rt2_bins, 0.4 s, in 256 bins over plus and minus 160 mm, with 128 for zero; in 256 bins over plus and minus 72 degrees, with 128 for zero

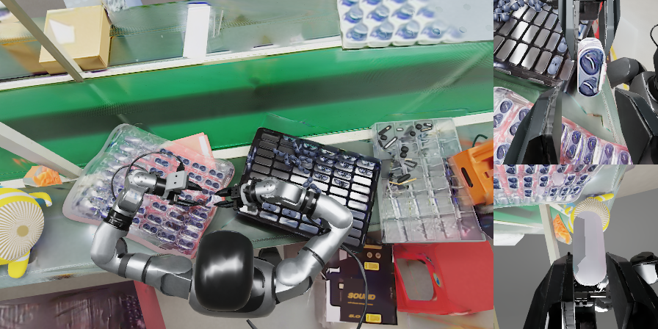R 216 61 239, -8 89 -45, -98 0 18, 23. L 223 116 251, -9 -85 -53, -99 0 17, 40. Camera 42 -28 1139, 30 1 -95, 3 -100 0

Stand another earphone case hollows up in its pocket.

0 127 128 129 127 128 128 223 127 127 129 128 128 127 127
